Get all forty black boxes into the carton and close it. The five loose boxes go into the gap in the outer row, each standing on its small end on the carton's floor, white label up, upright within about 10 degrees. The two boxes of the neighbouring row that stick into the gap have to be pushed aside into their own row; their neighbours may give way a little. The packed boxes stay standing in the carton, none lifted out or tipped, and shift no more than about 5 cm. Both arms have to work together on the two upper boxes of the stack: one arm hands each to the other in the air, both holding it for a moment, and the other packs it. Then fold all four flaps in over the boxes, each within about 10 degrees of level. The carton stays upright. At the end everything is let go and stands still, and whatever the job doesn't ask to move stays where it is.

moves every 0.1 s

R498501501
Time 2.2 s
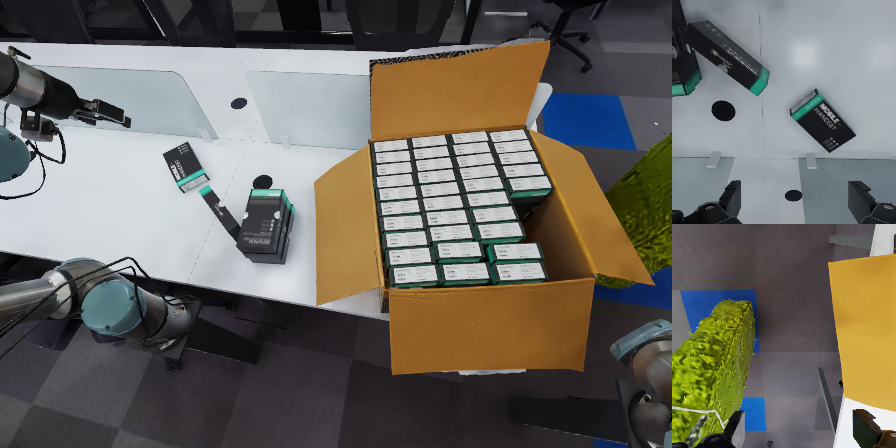C561 R696611323509588546402501519087 L359614387505589545401498515088

R493504504499501504500
R485509509498502508500
R475514514497503513500
R464520519494504517500
R452525523492506521500
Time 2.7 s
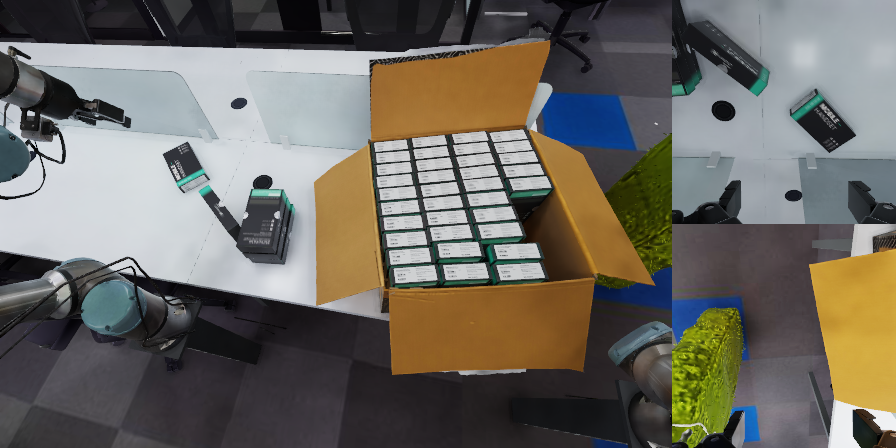C561 R691614326502590544403492521087 L359614387505589545401498515088

R441530526488507524500
R430535526485509527500
R419539524480510528500
R410542520476511527500
R402544515472512525500
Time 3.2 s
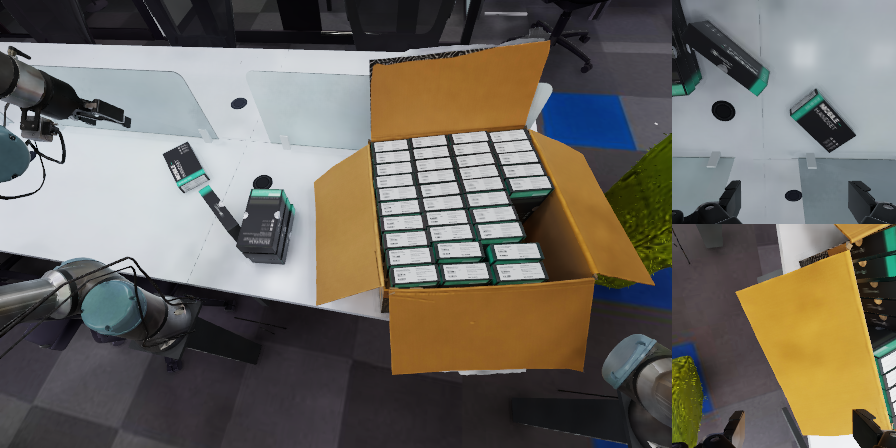C561 R669625334480594529410471533087 L359614387505589545401498515088

R397545508469513522500
R394545500466513519500
R393544492464513514500
R395543484463512510500
R399541477463511506500
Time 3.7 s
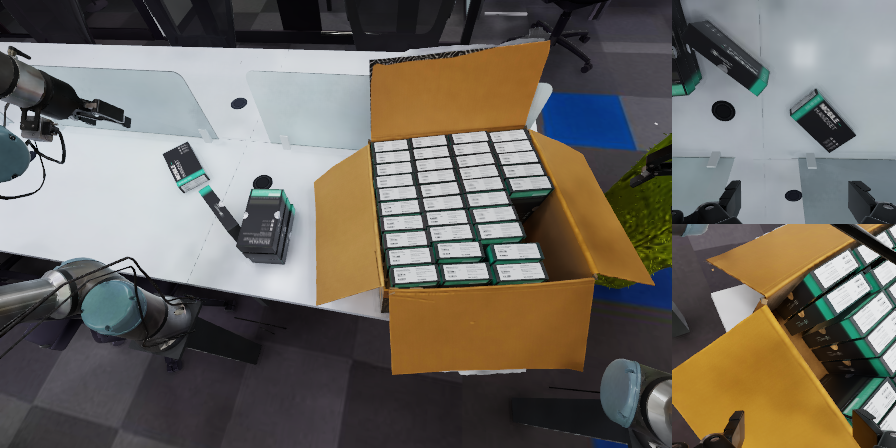C561 R638639333464593499422470555087 L359614387505589545401498515088

R406539472464510502500
R414535469466509498500
R425531468470508496500
R436526470474507494500
R450521474480505494500
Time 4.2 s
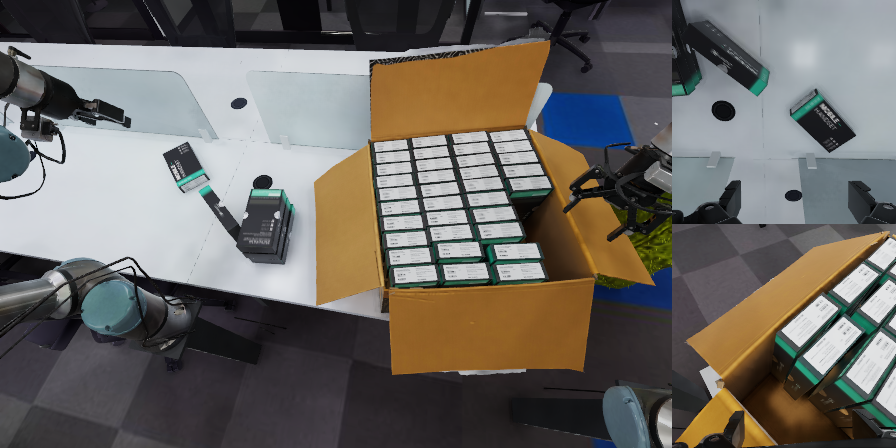C561 R613649324464589472428493569087 L359614387505589545401498515088

R464515480485504495500
R477510487491502497500
R487505492495501498500
R493503496
R496501498
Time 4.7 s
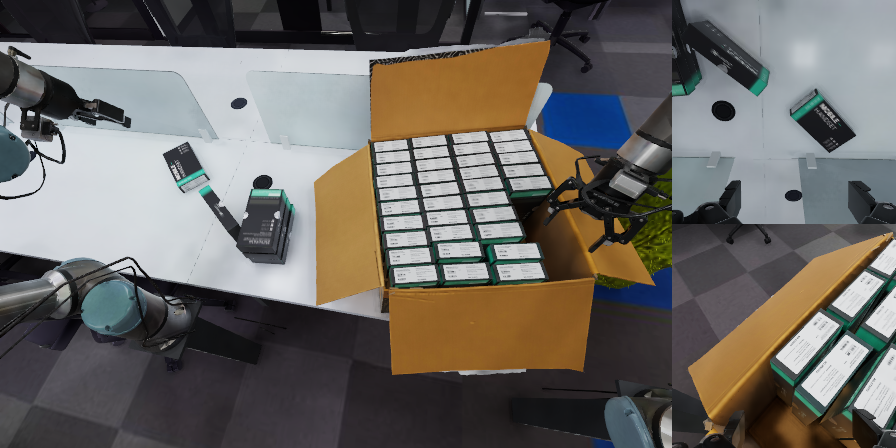C561 R606652320466587464429502571087 L359614387505589545401498515088

hold
hold
hold
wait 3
R500502500498506498493
R500505499496511496493
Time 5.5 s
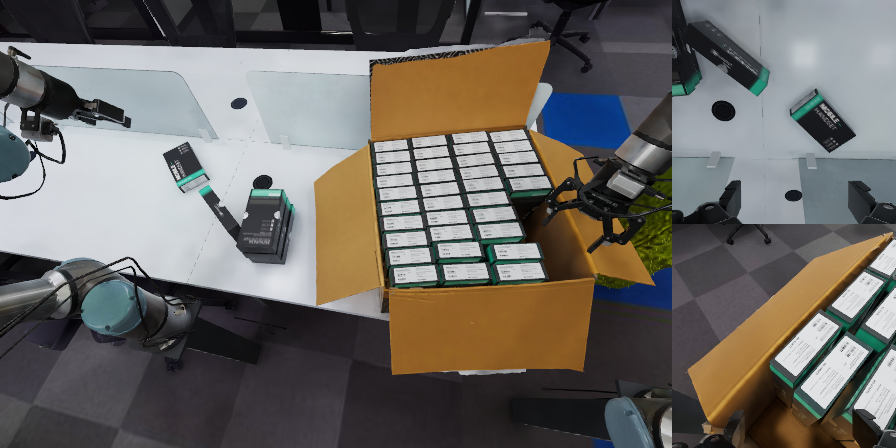C561 R606652320467587464430503572087 L359614387505589545401498515088

R500509498493518493482
R500512497491523491482
R500514496489526489476
R500514496489528488479
R500515495488529488476
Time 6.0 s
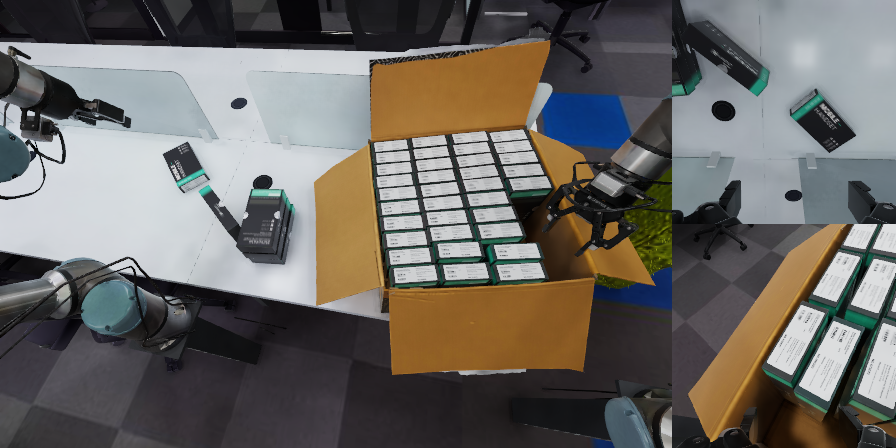C561 R605655319466587463450516585066 L359614387505589545401498515088

R500515495488530487481
R499516495488530487476
R499516495488530487480
R499518495490527489478
R499521494491524490482
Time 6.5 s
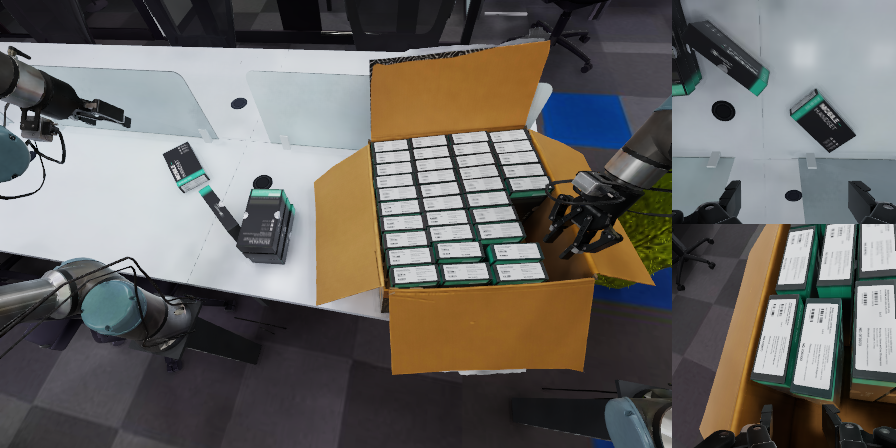C561 R605660318467587463480532593042 L359614387505589545401498515088

R499520495493520492488
R499521495495514494492
R499522495497508496500
R499523495498505498500
R499524495
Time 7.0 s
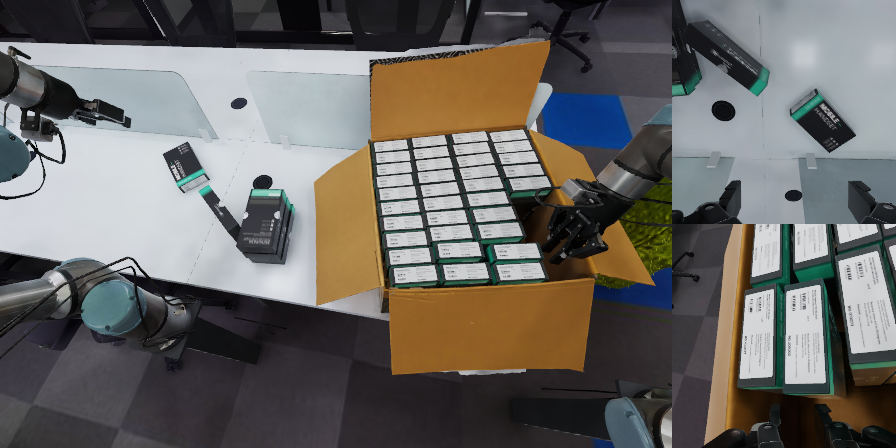C561 R605666316467587464495537593032 L359614387505589545401498515088

R499525494
R499520495
R499520495
R499520496
R499522495
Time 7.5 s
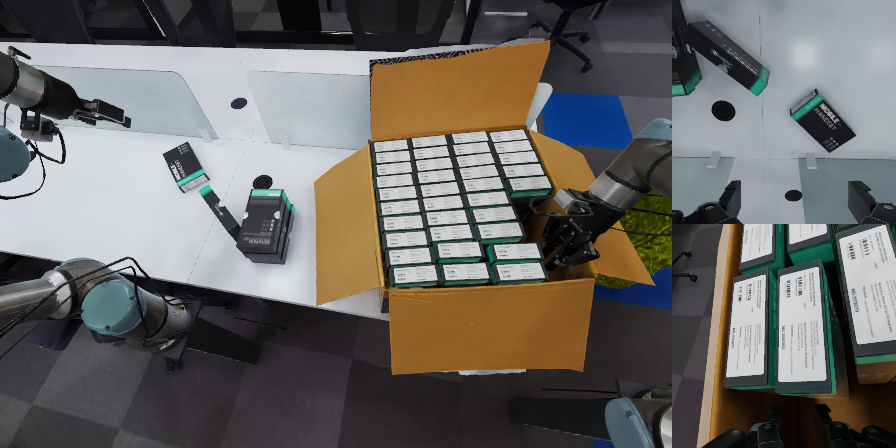C561 R605673315467587464496537593032 L359614387505589545401498515088

R499523495
R499524495
R499520496
R497520496
R494520496
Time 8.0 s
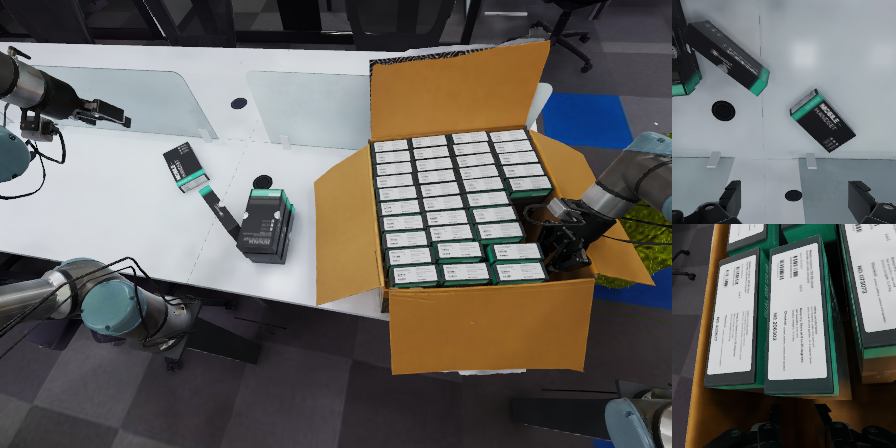C561 R604679314467587464496537593032 L359614387505589545401498515088

R492521496
R492519497
R490519497
R488518498
R488516498
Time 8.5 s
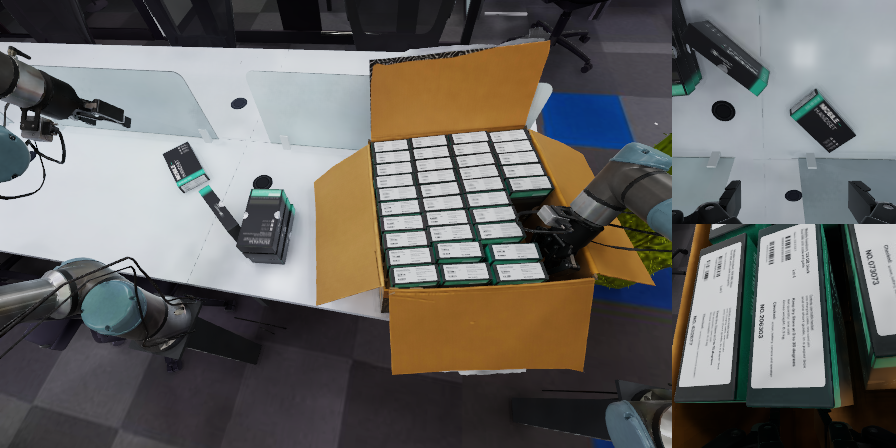C561 R601685313467587464496537593032 L359614387505589545401498515088

R487515499
R486514499
R486512499
R487509499
R490506498
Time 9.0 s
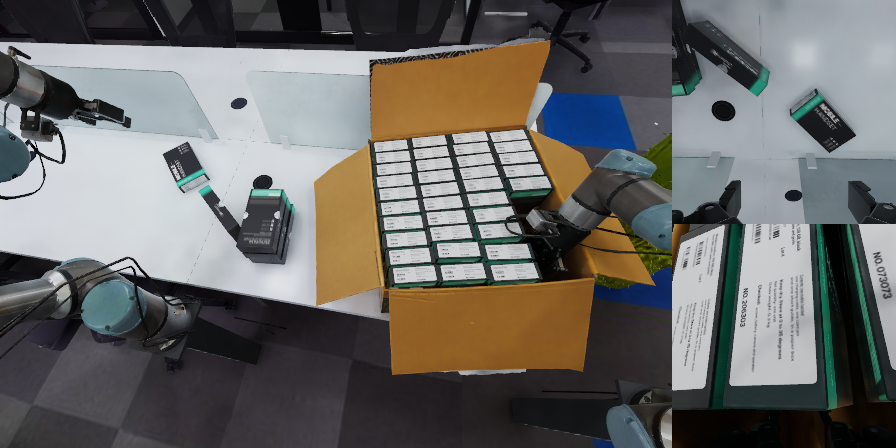C561 R598688313467587464496537593032 L359614387505589545401498515088

R492504498
R498500501
R503497503501500500500
R506495509504500501500
R508493514507500501500
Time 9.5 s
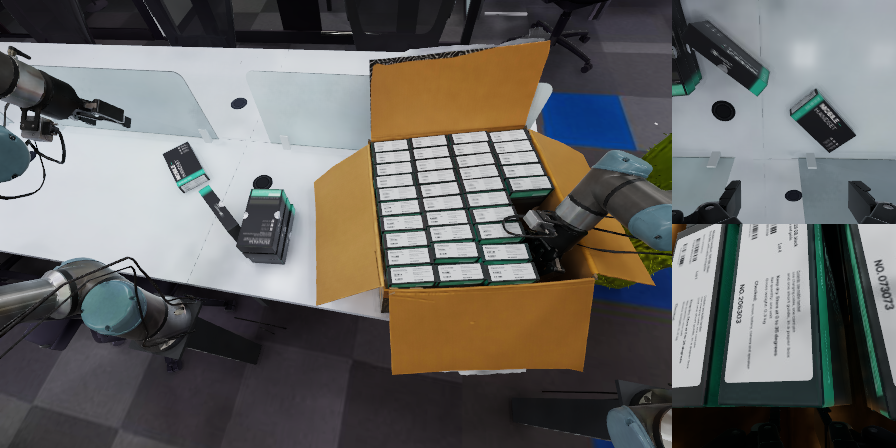C561 R597688314466587464496537593032 L359614387505589545401498515088

R510492518509500501500
R510492521510500501500
R509494517508500501500
R506497518509500501500
R504499520510500501500
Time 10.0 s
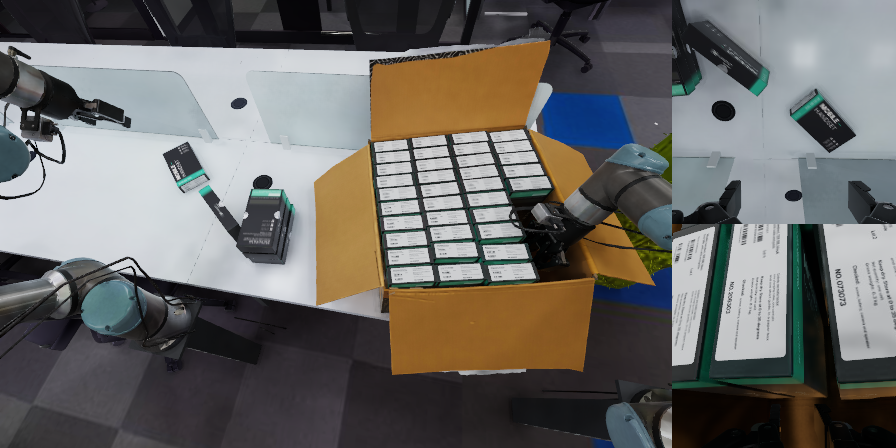C561 R599686319465590472496528596032 L359614387505589545401498515088

R502500522512500501500
R501501524513500501500
R500501525513500501500
R500501520511500500500
R500501520511500500500
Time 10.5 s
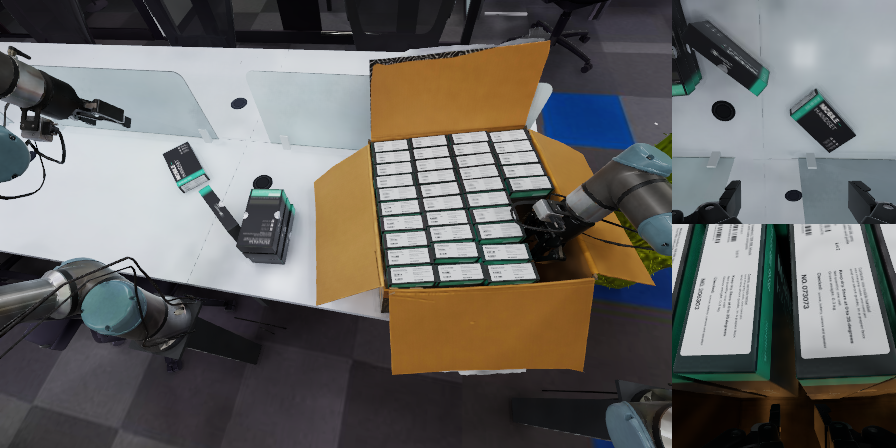C561 R599687326464592484496516599032 L359614387505589545401498515088

R500501521511500501500
R500501522512500501500
R499502524512500501500
R499502525513500501500
R500502520510500501500
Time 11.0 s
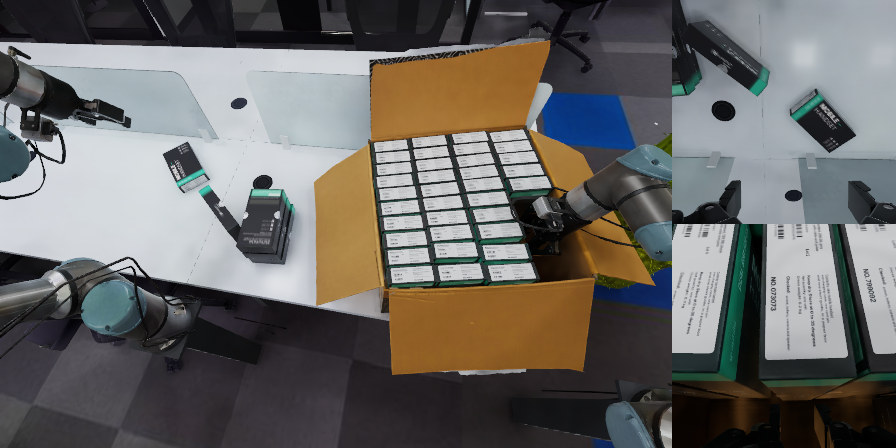C561 R599687333463593495496504600032 L359614387505589545401498515088

R497505518509500501500
R494507516509500501500
R493507512507500500500
R491506508505500500500
R490505504
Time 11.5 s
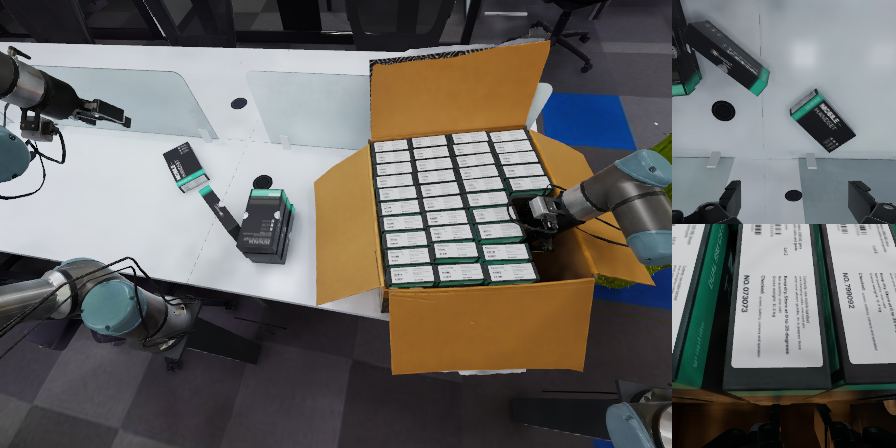C561 R597688338463593503496495600032 L359614387505589545401498515088

R492504501
R493504500
R496502499
R498500499
R506486499
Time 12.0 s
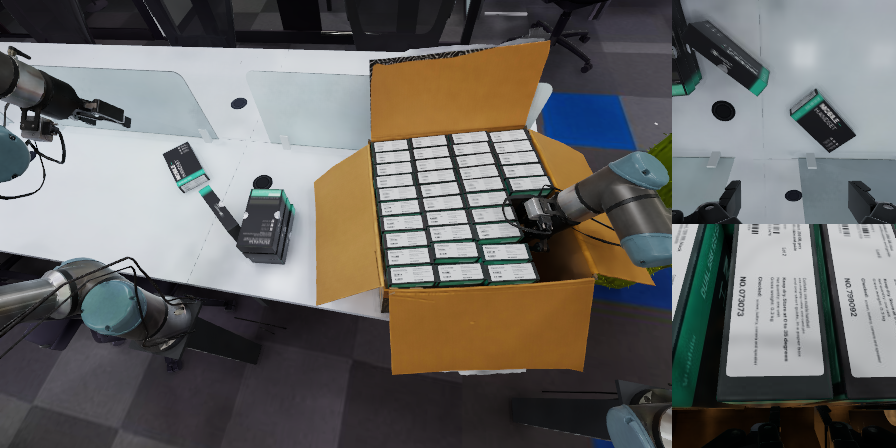C561 R595689338463593504496494600032 L359614387505589545401498515088

R514472500
R517449500
R519430501
R515416500501499500500
R510408500501497501500
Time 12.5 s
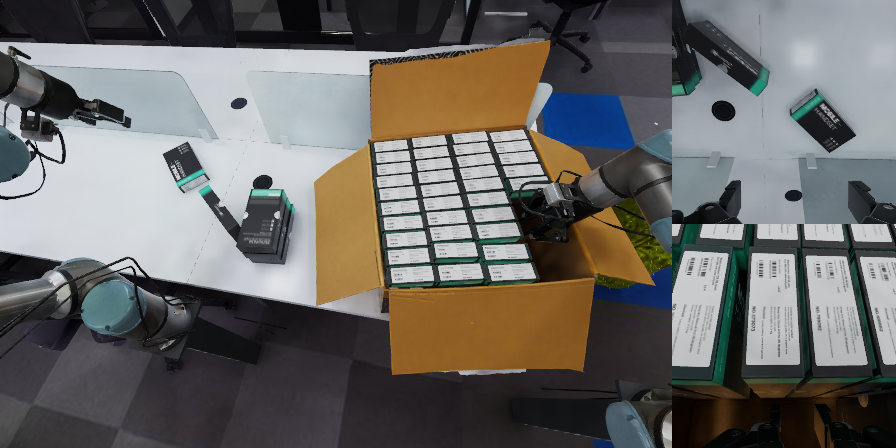C561 R599674338463593503495495600032 L359614387505589545401498515088

R506427499501497501500
R488435498504490502500
R471442498507484503500
R455446497509478504508
R443448497511473504508
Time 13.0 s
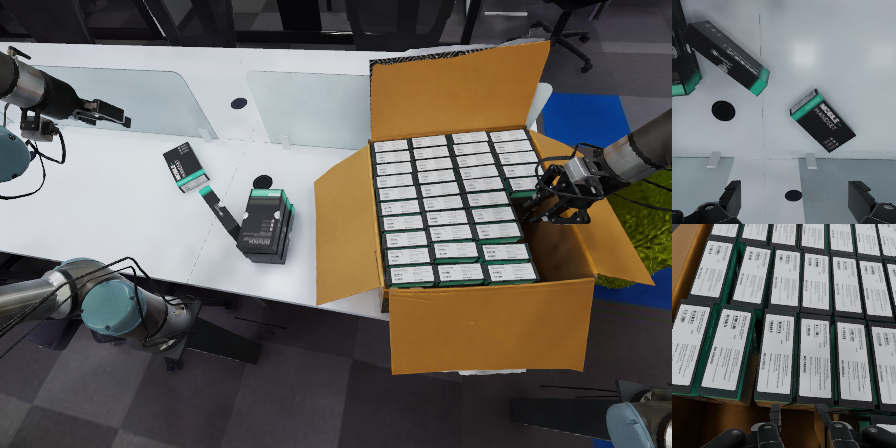C561 R595653338460592503484490598032 L359614387505589545401498515088

R436451497512471505511
R433453497513470505511
R431454497513469505510
R431455496513469505507
R430455496513468505509
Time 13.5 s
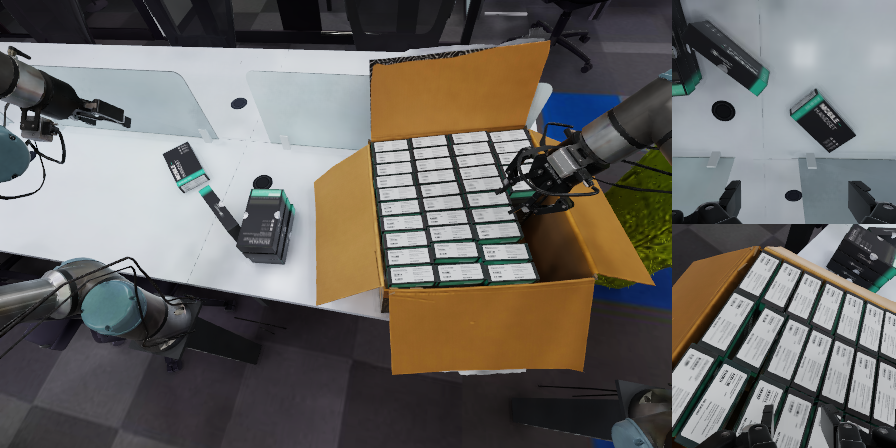C561 R575639337454589501455476586044 L359614387505589545401498515088

R430455496513468506507
R430455496513468506509
R430455497513468506507
R430455497513469505508
R430455497513469505507
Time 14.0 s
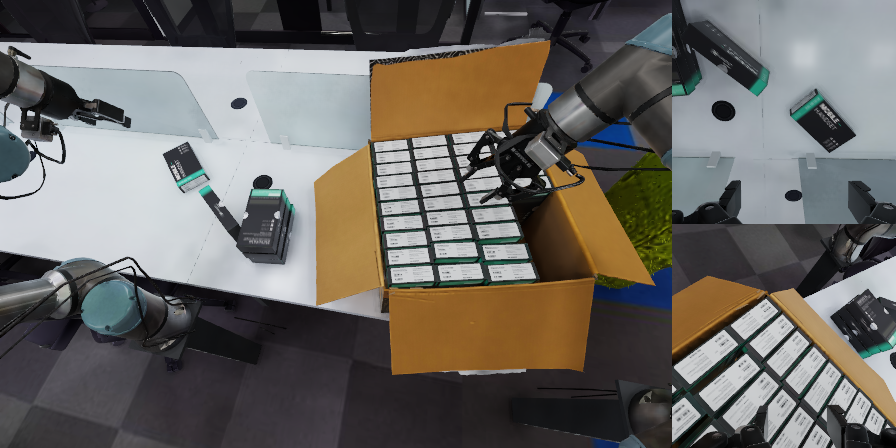C561 R554625336449586497432462563053 L359614387505589545401498515088

R430455496513469505509
R430456496513468505507
R430456496513468505509
R430456496513468506507
R431456496513468506508
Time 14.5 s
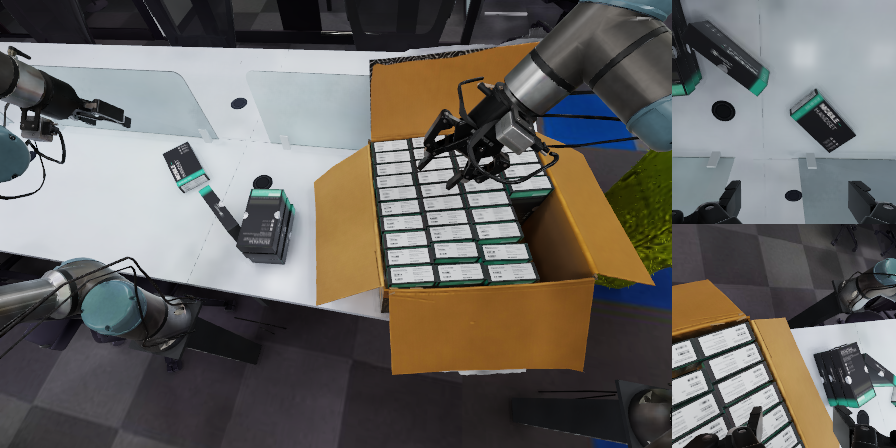C561 R532612335446584491419451532062 L359614387505589545401498515088

R431456496513469506507
R431456496513469505508
R431456496513469505507
R435459497512470505508
R439461497511472505506
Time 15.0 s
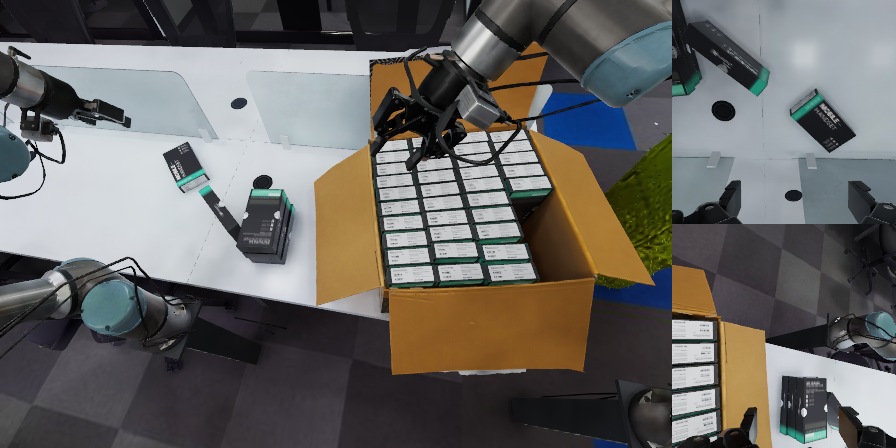C561 R512598334445582485417444498070 L359614387505589545401498515088

R455472497508480504505
R471482498505487502500
R484491498503493501500
R492496499502496500500
R497499499
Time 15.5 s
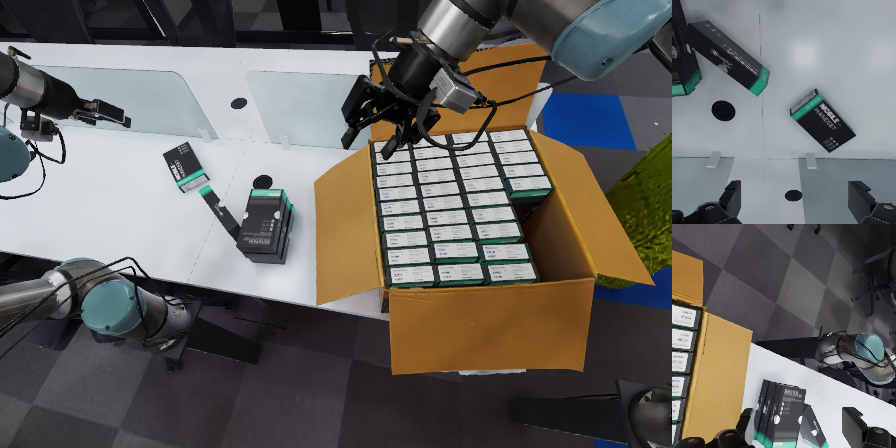C561 R503593333446582482420443483074 L359614387505589545401498515088

R499500500
hold
hold
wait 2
L502504501499499499500
L509514503496496497500
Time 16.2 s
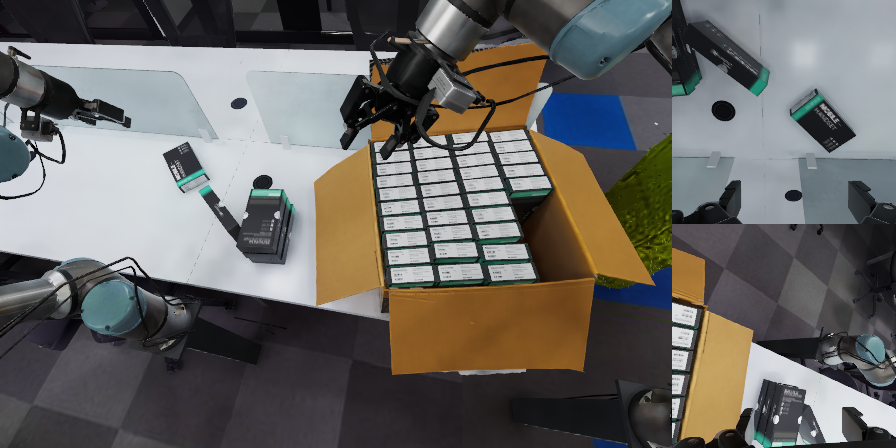C561 R502593333446582482420443482074 L359614387505589545401499515088

L518531506492492495500
L528551508487487492500
L538571508482482490500
L546589505478477488500
L550603500474472488500
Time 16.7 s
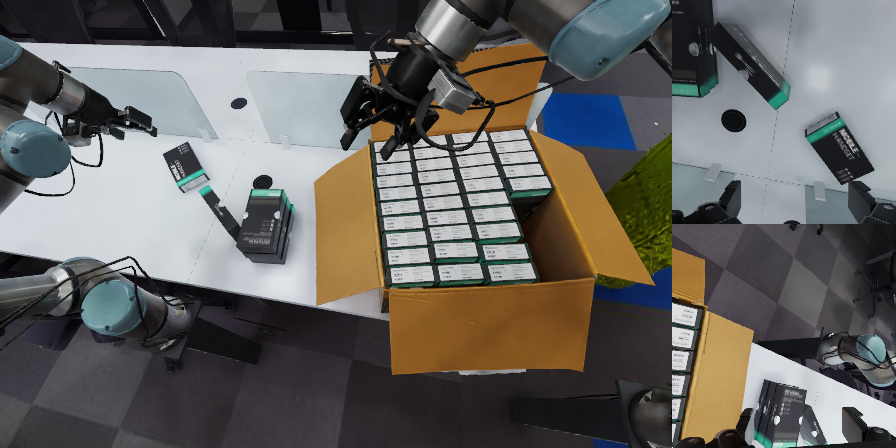C561 R503593333446582482420443482074 L368630390508594533400508499088

L551613493471468489500
L549617485469465490500
L545617477469463493500
L540612470469463495500
L533602466471465498500
